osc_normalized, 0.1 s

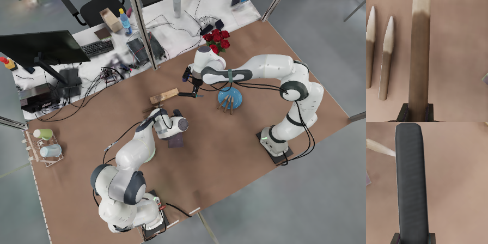R 498 -116 235, -22 20 -95, 66 -69 -30, 26. L 444 165 129, 43 23 -87, -88 -14 -46, 18. Camera 56 210 1343, 26 -14 -96, -46 -89 0

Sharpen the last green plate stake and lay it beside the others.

[0.000, 0.000, 0.000, 0.000, 0.000, 0.000, 1.00, 0.068, 0.052, -0.016, -0.020, 0.065, -0.030, 0.99]
